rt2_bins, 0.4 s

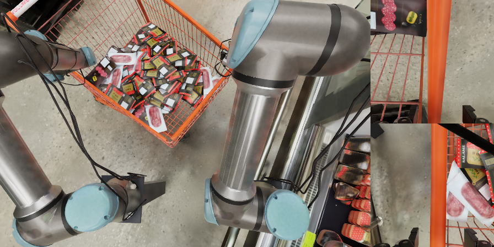R 620 -193 698, -1 1 -100, 61 80 0, 61. L 648 716 748, 31 44 -84, -82 57 0, 60. Camera 84 -19 1616, 26 5 -97, 3 -100 -5

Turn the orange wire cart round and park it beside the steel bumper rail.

0 101 161 182 129 128 163 1 133 133 127 108 142 127 0
